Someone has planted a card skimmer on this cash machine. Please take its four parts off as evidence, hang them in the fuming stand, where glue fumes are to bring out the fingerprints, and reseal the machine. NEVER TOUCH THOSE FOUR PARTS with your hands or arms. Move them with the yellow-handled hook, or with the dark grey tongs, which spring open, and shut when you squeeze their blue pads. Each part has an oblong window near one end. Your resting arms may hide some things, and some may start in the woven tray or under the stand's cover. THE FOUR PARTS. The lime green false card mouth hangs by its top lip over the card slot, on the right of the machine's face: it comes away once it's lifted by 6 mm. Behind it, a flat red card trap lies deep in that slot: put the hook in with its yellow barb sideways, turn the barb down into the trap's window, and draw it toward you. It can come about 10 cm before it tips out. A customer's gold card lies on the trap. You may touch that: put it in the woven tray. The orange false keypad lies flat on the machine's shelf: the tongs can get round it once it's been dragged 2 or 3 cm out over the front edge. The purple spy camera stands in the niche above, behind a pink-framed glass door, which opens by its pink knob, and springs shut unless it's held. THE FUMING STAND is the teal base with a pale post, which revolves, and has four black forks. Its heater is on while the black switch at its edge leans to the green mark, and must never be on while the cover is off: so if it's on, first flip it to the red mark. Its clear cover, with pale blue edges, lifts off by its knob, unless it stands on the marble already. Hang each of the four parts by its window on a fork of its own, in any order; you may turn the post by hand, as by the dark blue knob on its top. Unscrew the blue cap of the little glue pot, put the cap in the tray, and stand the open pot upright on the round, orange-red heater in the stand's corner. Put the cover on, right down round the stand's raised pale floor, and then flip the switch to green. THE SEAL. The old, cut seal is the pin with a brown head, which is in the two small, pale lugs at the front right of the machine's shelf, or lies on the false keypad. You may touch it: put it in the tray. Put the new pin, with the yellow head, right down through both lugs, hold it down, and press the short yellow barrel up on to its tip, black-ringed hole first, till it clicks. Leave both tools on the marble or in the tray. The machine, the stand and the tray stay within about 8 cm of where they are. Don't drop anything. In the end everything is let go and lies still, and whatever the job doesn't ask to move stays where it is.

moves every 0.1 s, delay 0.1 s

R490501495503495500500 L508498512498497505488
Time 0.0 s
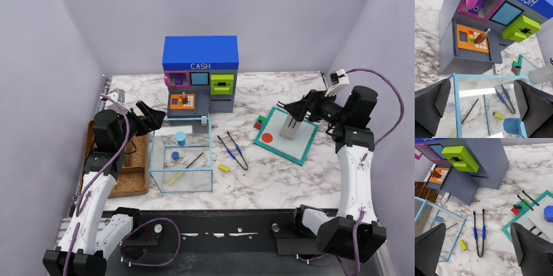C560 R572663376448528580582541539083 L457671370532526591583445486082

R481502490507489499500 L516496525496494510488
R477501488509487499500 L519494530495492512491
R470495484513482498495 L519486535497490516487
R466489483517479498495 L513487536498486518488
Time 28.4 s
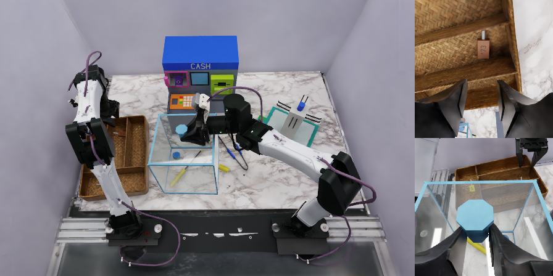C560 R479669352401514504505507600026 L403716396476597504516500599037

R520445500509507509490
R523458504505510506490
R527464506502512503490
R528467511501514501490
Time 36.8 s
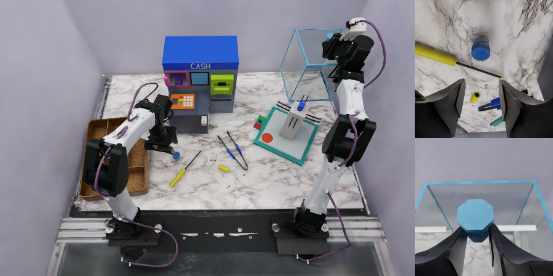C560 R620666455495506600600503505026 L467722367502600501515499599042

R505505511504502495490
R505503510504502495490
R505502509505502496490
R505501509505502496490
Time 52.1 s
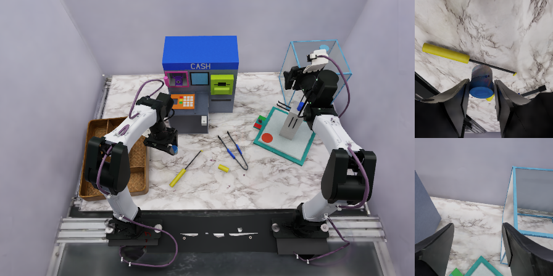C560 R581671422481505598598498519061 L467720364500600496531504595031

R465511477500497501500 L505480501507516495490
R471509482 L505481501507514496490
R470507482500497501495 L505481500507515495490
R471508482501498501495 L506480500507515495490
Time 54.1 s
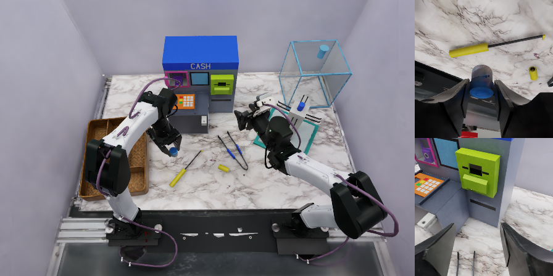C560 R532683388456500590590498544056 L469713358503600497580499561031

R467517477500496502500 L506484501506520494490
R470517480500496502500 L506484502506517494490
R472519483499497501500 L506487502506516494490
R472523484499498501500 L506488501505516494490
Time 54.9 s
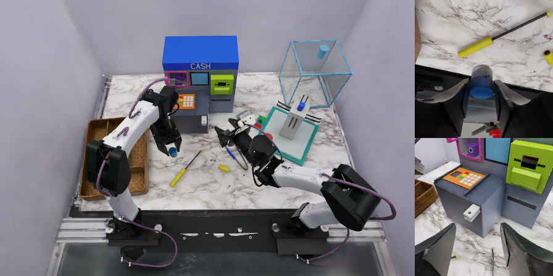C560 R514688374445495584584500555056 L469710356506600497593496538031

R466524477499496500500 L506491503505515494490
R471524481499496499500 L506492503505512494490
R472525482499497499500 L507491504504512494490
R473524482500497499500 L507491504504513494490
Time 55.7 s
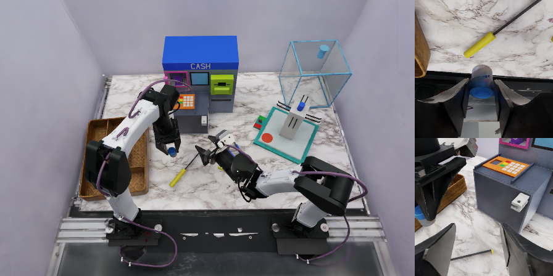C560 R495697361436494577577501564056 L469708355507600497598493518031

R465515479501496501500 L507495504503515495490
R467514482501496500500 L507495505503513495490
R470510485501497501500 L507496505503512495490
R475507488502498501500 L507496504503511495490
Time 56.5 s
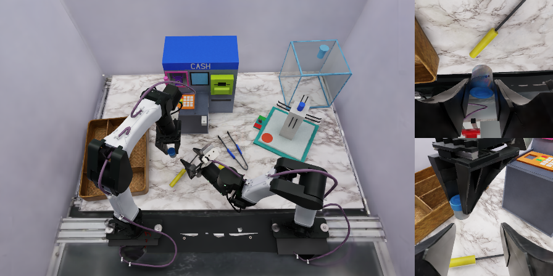C560 R481702350430492571571501570056 L469708354508600495600492501031

R485509494 L506496505503506495490
R486509494500499499500 L507495505503506495490
R485509493 L507496505503506495490
R486510494 L507496505503505495490
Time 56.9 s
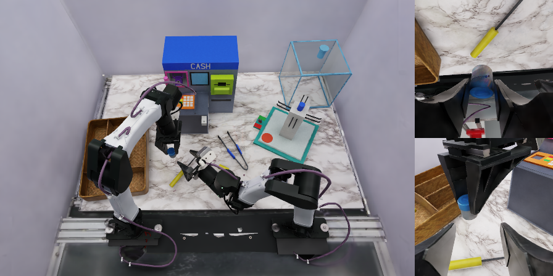C560 R478702349429491570570501571056 L469708354508600495600492497031

R488510496 L507496505503511495490
R491510498 L505497504503515496490
R493510499 L504498504504520496490
R493509499 L503500502503522497490
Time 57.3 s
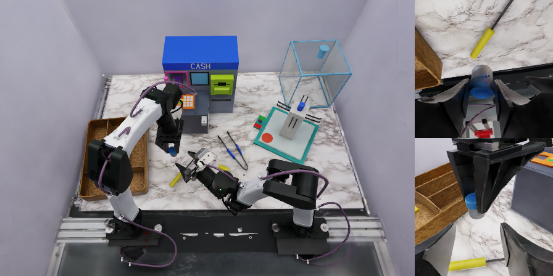C560 R477703348429491570570501572056 L470707354511599496599488488031

R494509499 L502500502502523497490
R496506498 L501500502502524498490
R498502499 L501500502502524498490
L500500499501525498490
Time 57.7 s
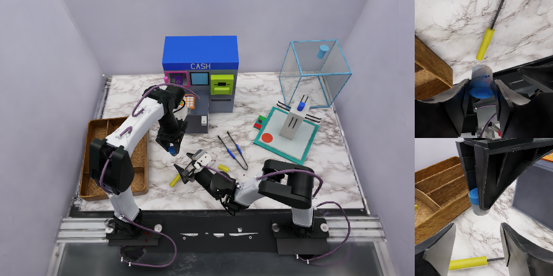C560 R475705347429492570570500572056 L470707355513599495593487467030

L500500499501525498490
L500500499501525498490
L500500499501525498490
L500499499500525498490
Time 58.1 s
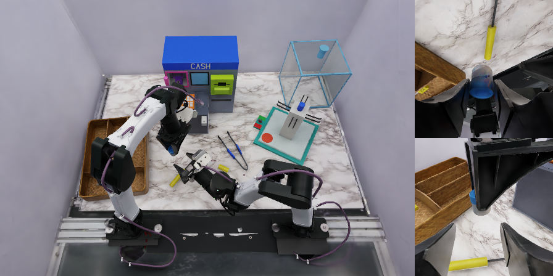C560 R475705347429492570570500571056 L469707355513599494583486446030

L500499499500525498490
L500499499500525498490
L499500498500525498490
L500500497500525498490
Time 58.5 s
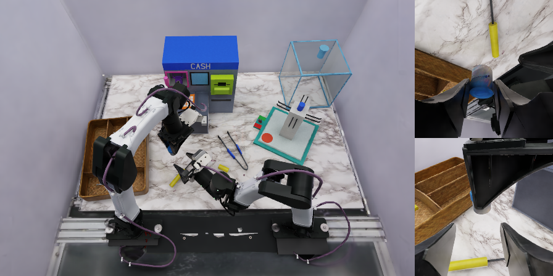C560 R475705347429492570570500571056 L468707355512599492568486428030

L500500498500524498490
L500500498500524498490
L500500498500518498490
L500500498500511499490
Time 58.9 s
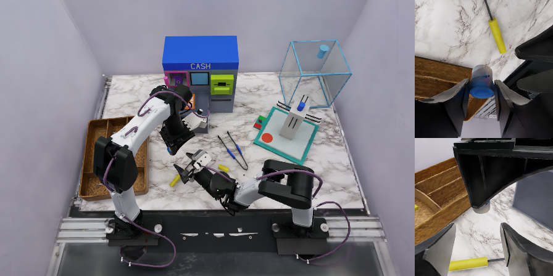C560 R475705347429492570570500571056 L468707355511599490550485414030

L500500498499506499490
L500499498
L500499498
L500499498
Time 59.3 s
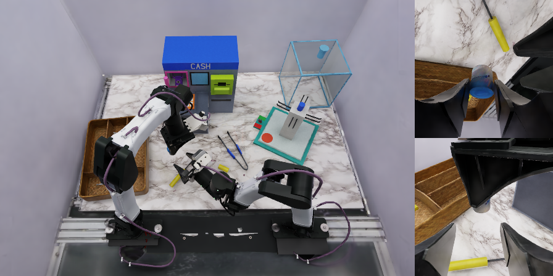C560 R475705347429492570570500571056 L468707355511599489543486411030

hold
hold
hold
hold
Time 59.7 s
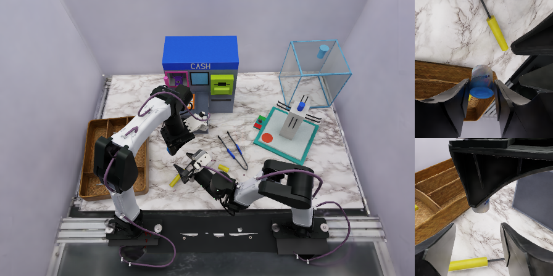C560 R475705347429492570570500571056 L468706354512599488542485411030

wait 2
R496501505
R491503509
R487504513
R485506514500499499500
R487507515
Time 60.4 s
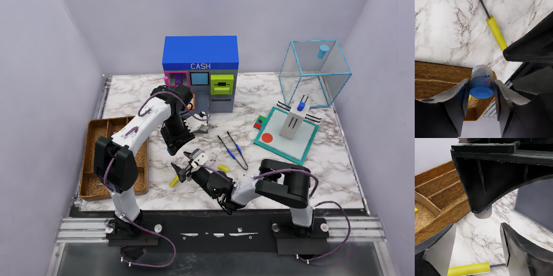C560 R472705349429491570570501571056 L468706354512599488542484411030

R488507513
R488507510500498498500
R491508506499497497500
R492508505499497497500
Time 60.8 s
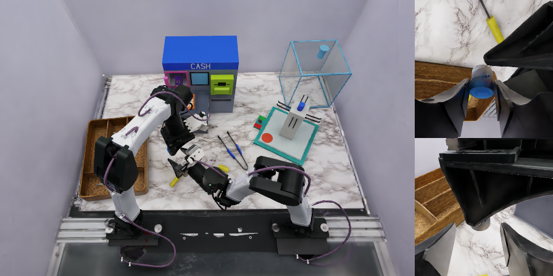C560 R469705353430490570571501571056 L468706354512599488542484411030

R493508506499498497500
R491508507499498498500
R491509507499498497500
R493510506499498497500
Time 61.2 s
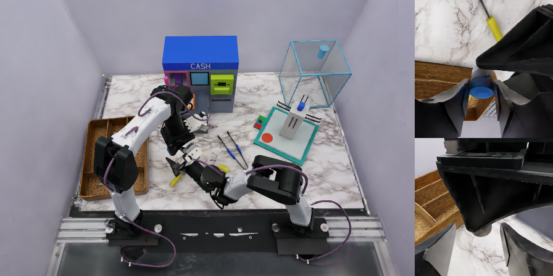C560 R467705354429490570570500571056 L468706354512599488542484411030

R495508504499498497500
R497507503499498498500
R498507502499498498500
R498507502
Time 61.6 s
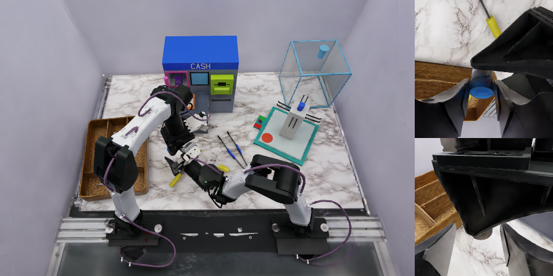C560 R466706355429490570570500571056 L468706354512599488542484411030

R498506502
R498505501499499498495
R499503500499499499495
R499502500
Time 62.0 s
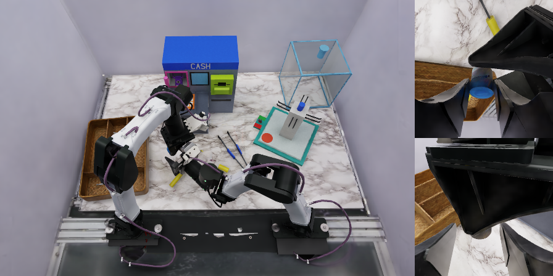C560 R466707356428492569570499572054 L468706354512599488542484411030

hold
hold
hold
hold
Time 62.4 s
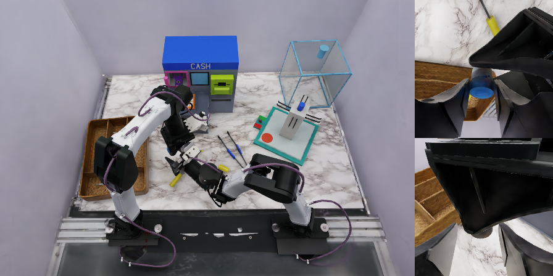C560 R466708356428492569569499572052 L468706354512599488542484411030

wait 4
R500499500500500500495
R500499500500500500495
hold
hold
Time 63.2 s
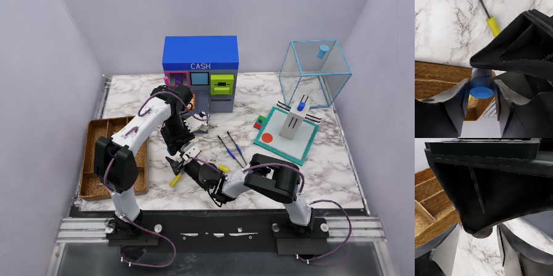C560 R466708356428492569569500572047 L468706354512599488542484411030

hold
hold
R500499500500500500460
R500499500500500500460
R500499500500500500465
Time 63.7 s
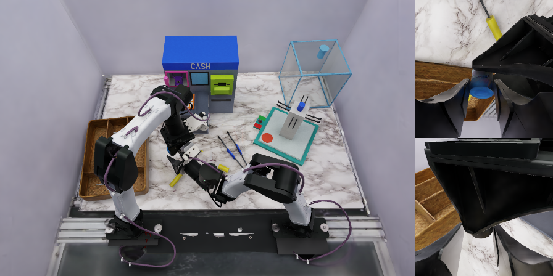C560 R466708356428492569569500572032 L468706354511599488542484411030

R500499498500500500474 L501501501
R500499498500500500474 L501501501
R500499499500500500474 L501501501
L501501501
L501501501
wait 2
L500501501499491500490
L499500501498483501490
L499501502497476502490
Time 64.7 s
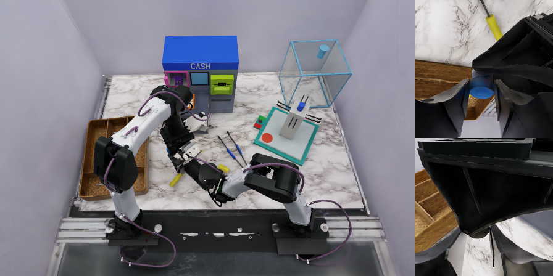C560 R466708356428492569569500572028 L467706354511599488544484412030

L500501501496471503490
L500501502496469503490
L500500503496468503490
R500497500 L499499503496467503490
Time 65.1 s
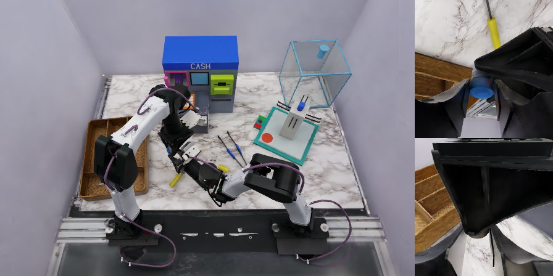C560 R466708356428493569569499572028 L468707354512599488563483425030

R500497500 L499499503496467504490
R501497500 L499499502495468504490
R501497501 L499499502495468504490
R501497500 L498499502495468504490
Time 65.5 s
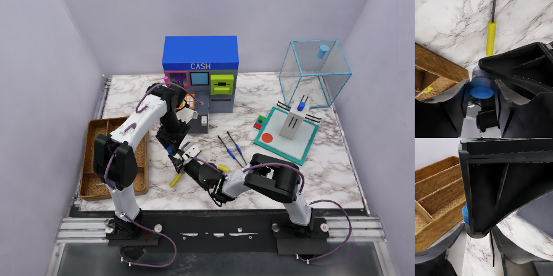C560 R466709356428494569569499572028 L468707355513598488583483447030

R500497500 L498499501495468504490
R500497500 L498499501495466504490
R500498500 L498499501495466505490
R500498500 L497500501495466505490
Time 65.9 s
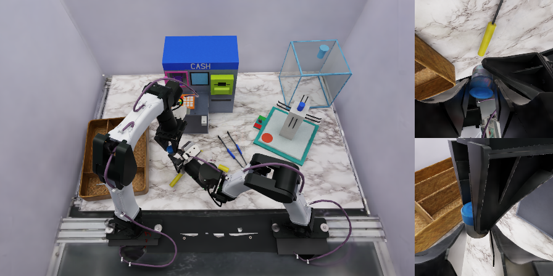C560 R466708356428493570570500572028 L468707355513598488594484471030

L497500500495466505490
L497501500495465505490
L496501498495466505490
R499499498 L495501497495467505490
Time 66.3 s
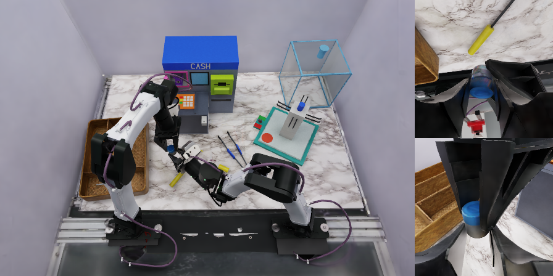C560 R467708357429493570570500571027 L468706356514598488599486501030

R499499498 L495501496495468505490
R499498498 L495499496496468505490
R499497498 L495498496497468505490
R499496498 L495497496497468505490
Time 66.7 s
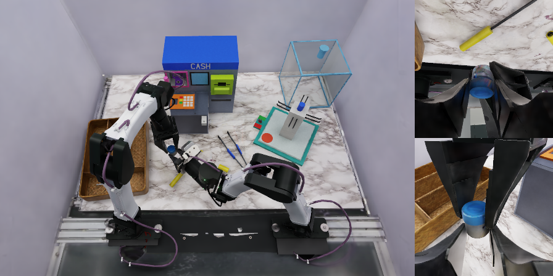C560 R467709357429494570570499571027 L468707357514598486595491530030

R499495498 L495497496497468505490
R499496498 L495498495497468505490
R499496498 L495498495497468505490
R499496498 L495499495496468505490
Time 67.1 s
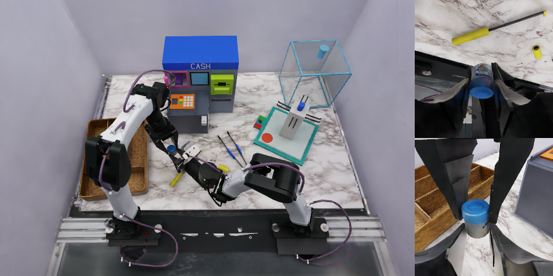C560 R467709357429494570570499571027 L468707357515598488583495556030

R499496498 L496499495496468505490
R499496498 L496500494495468506490
R499496499 L496500494495468506490
R499496499 L495500494495468506490
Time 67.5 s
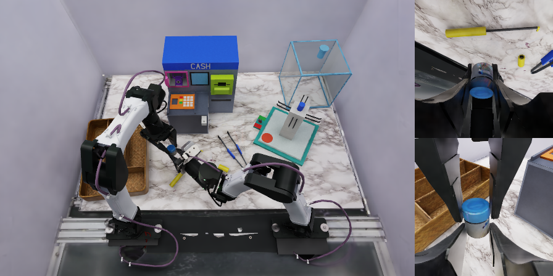C560 R467709357429494570570499571027 L468706357516598488564499577030

R499497499 L495501494495468506490
R499497499 L495501494495467506490
R499498499 L495501493495467506490
R499499499 L495502493495467506490
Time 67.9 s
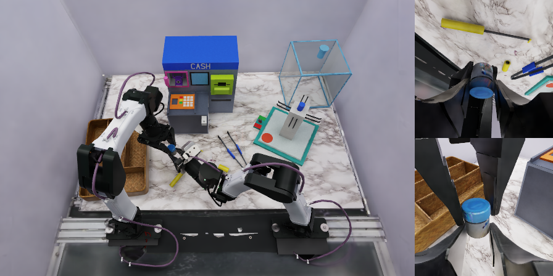C560 R467708357429493570570500571027 L467706357516598489539504592030

L495502493495468506490
L496502494496476505490
L496503495496484504490
L496503495497491504490
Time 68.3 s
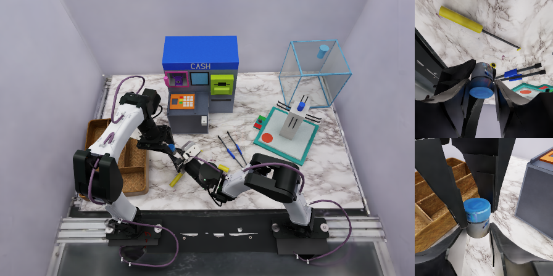C560 R467708357429493570570500571027 L467706358516598490514507599030

L496503495498495503490
L496503496499497503490
L496504496499498503490
L496503496499498503490
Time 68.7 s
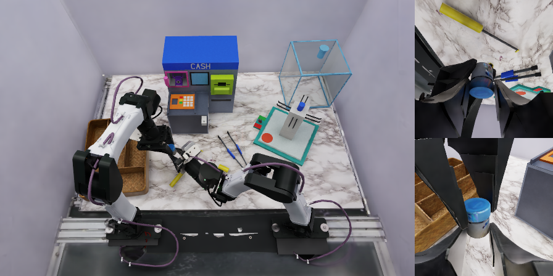C560 R466708357429493570570500571027 L467706357516598490509509599030

L497503496499499503490
L497503497
L498503497
L499502498
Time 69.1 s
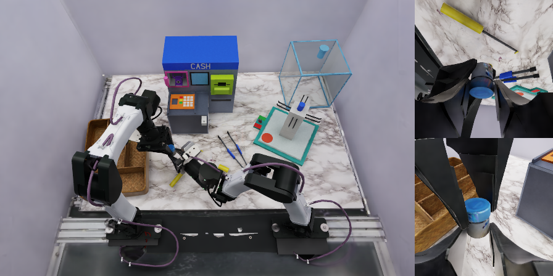C560 R466708356428493569569500572027 L466706357516598490507509599030

L499502498
R501499501 L499501498
R501499501 L499501498
R501498501
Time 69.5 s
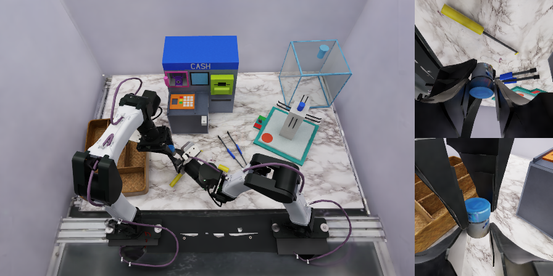C560 R466709356428494569569499572027 L466706357515598490507509599030

R501498501
R501498501
R501498501
R501498501
R501498501
R502501501
R502504501
R502505501
R502507500
R502510500
R502510500
R503513500
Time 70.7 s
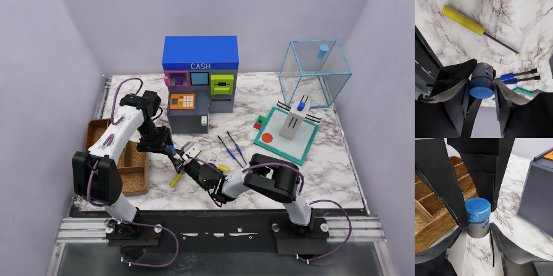C560 R466709356428493569569500572027 L466706357515598489507510599030

R504515500
R504516500
R503516500
R503516501
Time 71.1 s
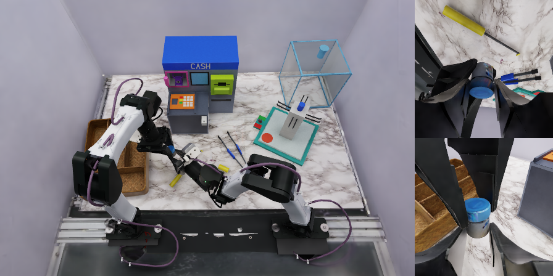C560 R466709355428491569569501572027 L466706356514598489507510599030

R503516501499501497490
R503516501499501497490
R503516501499501497490
R503516501499501497490
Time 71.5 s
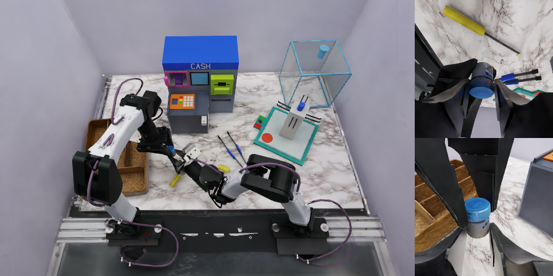C560 R466709355428490569569501572027 L466706356514598489507510599031

R503515501499501496490
R503515501499501496490
R503514501498501495490
R503514501498501495490
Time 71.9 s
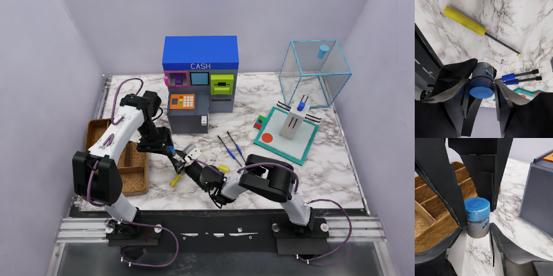C560 R466709355428488569569502572027 L466706356514598489508510599031

R503514501498501495490
R503513502498501495490
R502512502498501495490
R501509502499501496490
